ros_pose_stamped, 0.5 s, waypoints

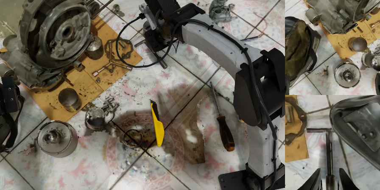R 467 -78 89, 36 15 -92, 38 -92 -1, 21. L 273 323 314, 47 0 -88, -1 -100 0, 98. Camera 26 49 862, 33 -6 -94, -18 -98 0
right_pose: {position: {x: 0.4671, y: -0.0779, z: 0.0887}, orientation: {x: -0.961, y: -0.191, z: -0.194, w: 0.042}}
right_gripper: {position: 0.0207}
left_pose: {position: {x: 0.2729, y: 0.3230, z: 0.3137}, orientation: {x: 0.970, y: -0.005, z: 0.244, w: 0.000}}
left_gripper: {position: 0.0980}

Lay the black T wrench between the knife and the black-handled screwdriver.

right_pose: {position: {x: 0.4665, y: -0.0758, z: 0.0650}, orientation: {x: -0.962, y: -0.192, z: -0.191, w: 0.037}}
right_gripper: {position: 0.0356}
left_pose: {position: {x: 0.2731, y: 0.3231, z: 0.3139}, orientation: {x: 0.970, y: -0.005, z: 0.244, w: 0.000}}
left_gripper: {position: 0.0982}
